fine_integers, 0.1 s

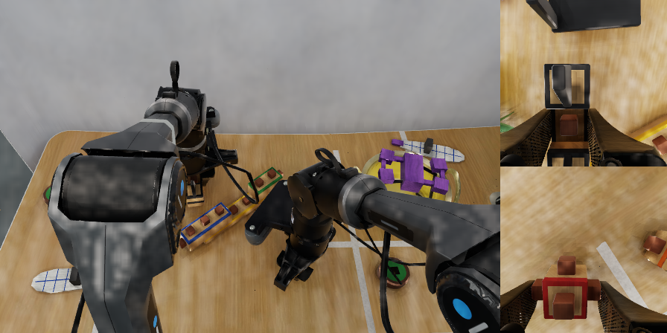R 220 -44 40, 1 1 -100, 83 -56 1, 53. L 375 153 56, 14 3 -99, 15 -99 -1, 31. Camera -51 43 661, 60 0 -80, 0 -100 0
22014,-4422,3973,-27749,-14683,-266,5338,37482,15259,5569,-31089,-2335,-2193,3074

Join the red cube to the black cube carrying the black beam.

22491,-5199,8668,-28072,-14256,-1402,4076,35720,15121,10428,-32140,-1608,-2979,1850
